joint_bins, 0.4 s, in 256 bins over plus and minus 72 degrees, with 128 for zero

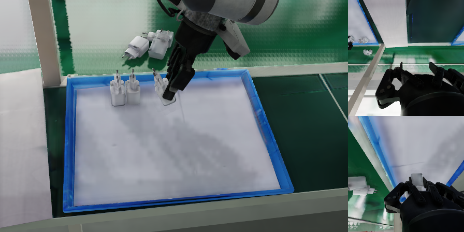R joints -23 27 45 -134 11 152 -74, 443 -121 58, -17 37 -92, -97 9 21, 39. L joints 2 -64 7 -161 3 127 5, 352 435 404, 50 0 -87, 1 100 0, 88. Camera -241 30 706, 67 -17 -72, -16 -98 8

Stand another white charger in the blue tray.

113 139 140 126 133 137 111 0 128 128 128 128 128 128 128 255
